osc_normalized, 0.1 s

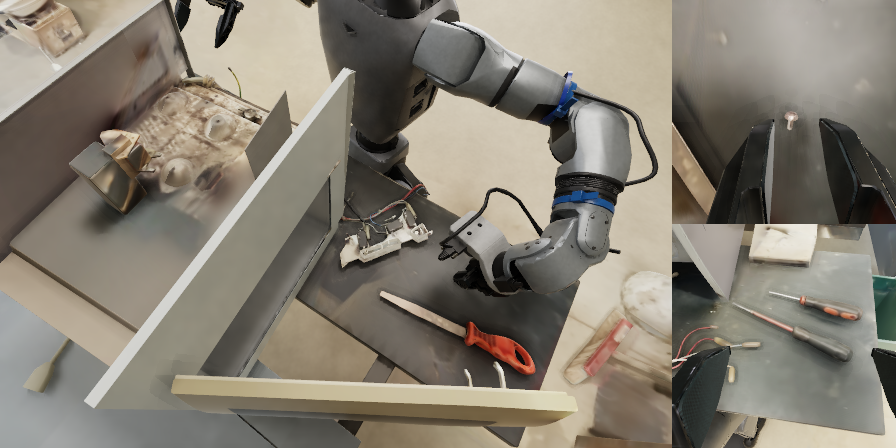R 163 -279 147, 76 30 -57, 35 -93 -2, 82. L 112 330 37, -3 -35 -94, -100 9 0, 25. Camera 392 333 581, -31 -33 -89, -74 68 1

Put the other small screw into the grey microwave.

[0.000, 0.000, 0.000, 0.000, 0.000, 0.000, -1.00, 0.000, 0.003, -0.026, 0.001, 0.009, -0.029, 0.36]
